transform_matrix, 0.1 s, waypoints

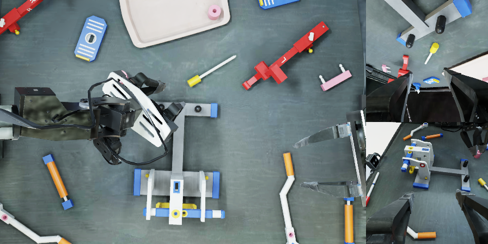R -45 -209 185, -16 91 -39, 99 17 -1, 58. L 77 17 105, 22 -52 -83, 68 69 -25, 44. Camera 3 6 871, 3 -2 -100, 0 -100 2
right matrix: -0.055 0.986 -0.156 -0.045 0.384 0.165 0.908 -0.209 0.922 -0.010 -0.388 0.185; gripper: 0.058
left matrix: -0.703 0.675 0.224 0.077 0.502 0.694 -0.516 0.017 -0.504 -0.250 -0.827 0.105; gripper: 0.044

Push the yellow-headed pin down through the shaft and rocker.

right matrix: -0.051 0.985 -0.163 -0.046 0.379 0.170 0.909 -0.210 0.924 -0.015 -0.383 0.184; gripper: 0.059
left matrix: -0.582 0.775 0.248 0.092 0.629 0.622 -0.466 0.005 -0.515 -0.115 -0.849 0.082
